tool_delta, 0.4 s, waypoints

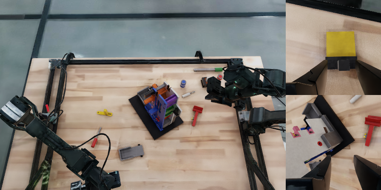R 253 821 372, -57 81 14, 80 59 -16, 28. L -181 1005 38, 13 87 -48, -97 0 -25, 34. Camera 1041, -1 90 43, 100 1 0

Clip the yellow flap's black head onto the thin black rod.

R500500500500499500501 L500501504500501500466
